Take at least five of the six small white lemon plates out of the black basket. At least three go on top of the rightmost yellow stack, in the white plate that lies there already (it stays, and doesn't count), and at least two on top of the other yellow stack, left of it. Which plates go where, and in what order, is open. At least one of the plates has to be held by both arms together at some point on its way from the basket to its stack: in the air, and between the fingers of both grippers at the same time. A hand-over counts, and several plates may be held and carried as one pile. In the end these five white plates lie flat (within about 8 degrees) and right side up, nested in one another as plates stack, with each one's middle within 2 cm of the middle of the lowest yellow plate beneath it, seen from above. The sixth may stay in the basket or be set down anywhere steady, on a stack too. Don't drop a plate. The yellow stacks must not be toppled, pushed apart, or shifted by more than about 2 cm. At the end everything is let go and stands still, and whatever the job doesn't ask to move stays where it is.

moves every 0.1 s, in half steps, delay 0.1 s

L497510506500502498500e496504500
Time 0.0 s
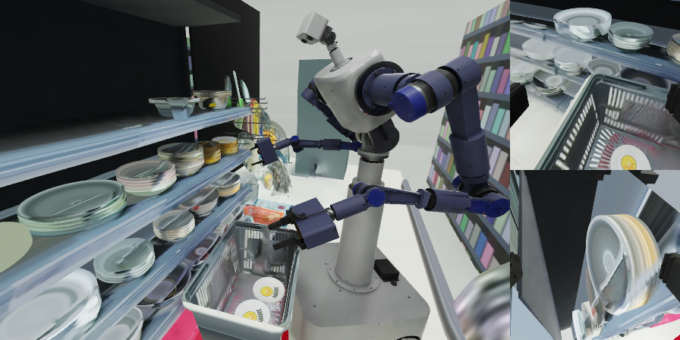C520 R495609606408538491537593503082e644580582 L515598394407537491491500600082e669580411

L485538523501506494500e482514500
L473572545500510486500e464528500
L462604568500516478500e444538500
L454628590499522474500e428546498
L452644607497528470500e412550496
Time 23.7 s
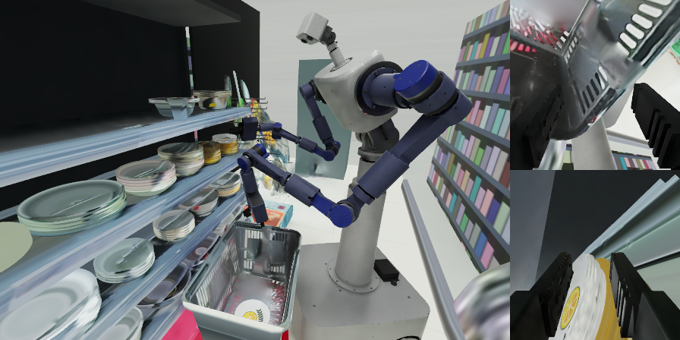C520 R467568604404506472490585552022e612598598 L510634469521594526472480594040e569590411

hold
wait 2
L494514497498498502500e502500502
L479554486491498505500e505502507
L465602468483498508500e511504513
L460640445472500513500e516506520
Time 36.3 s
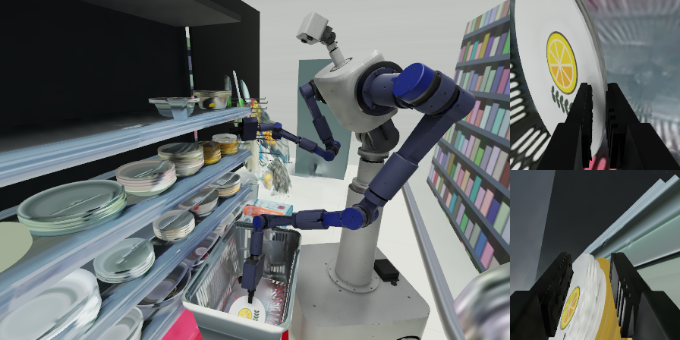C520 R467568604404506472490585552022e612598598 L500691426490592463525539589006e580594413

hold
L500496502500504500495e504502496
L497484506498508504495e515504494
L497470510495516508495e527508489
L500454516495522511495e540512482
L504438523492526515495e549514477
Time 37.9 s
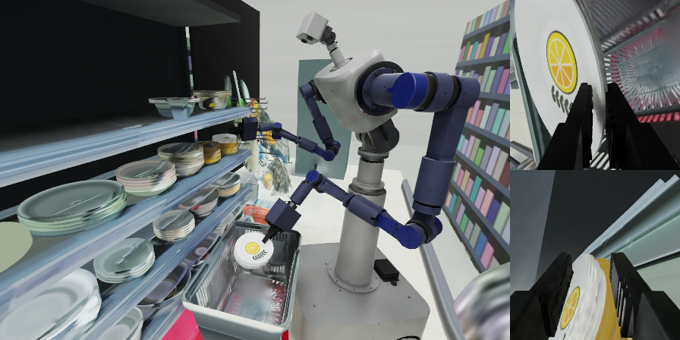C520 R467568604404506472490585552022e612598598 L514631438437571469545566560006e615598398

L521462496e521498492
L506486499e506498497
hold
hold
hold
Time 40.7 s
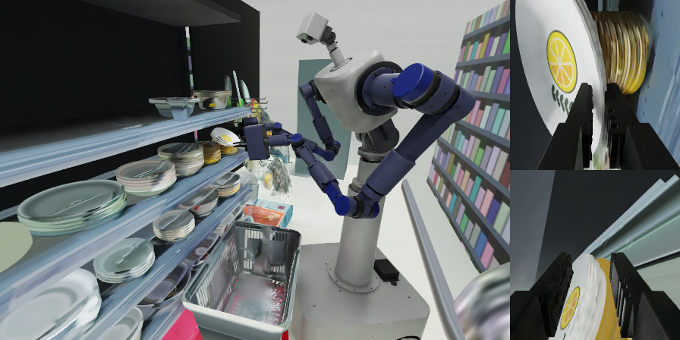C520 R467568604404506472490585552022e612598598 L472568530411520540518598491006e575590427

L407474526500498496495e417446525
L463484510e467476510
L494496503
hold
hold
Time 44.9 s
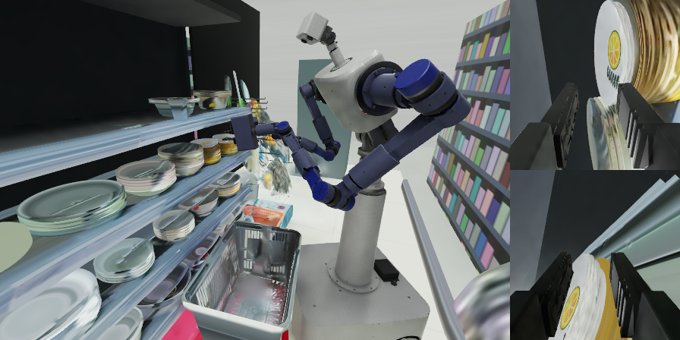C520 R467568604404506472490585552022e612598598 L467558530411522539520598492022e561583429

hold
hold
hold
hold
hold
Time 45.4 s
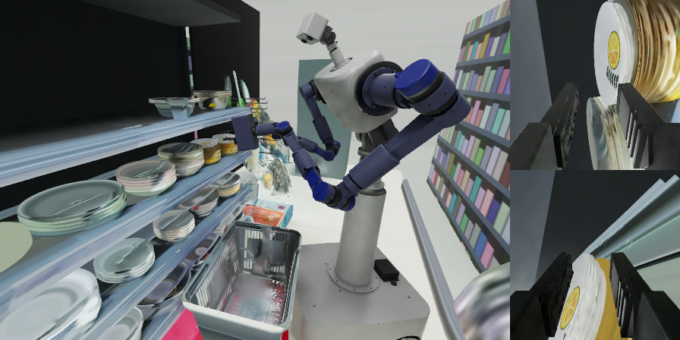C520 R467568604404506472490585552022e612598598 L467558530411522539520598492022e562583429

hold
hold
hold
hold
hold
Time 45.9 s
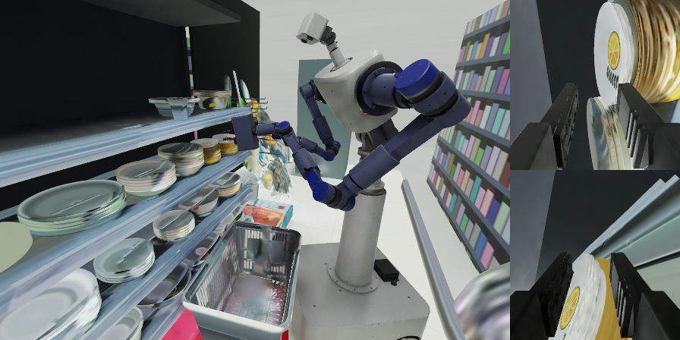C520 R467568604404506472490585552022e612598598 L467558530411522539520598492022e562583429

hold
hold
hold
hold
hold
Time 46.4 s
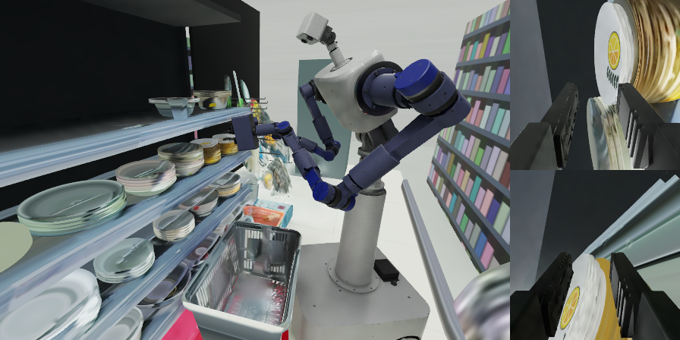C520 R467568604404506472490585552022e612598598 L467558530411522539520598492022e562583429

done
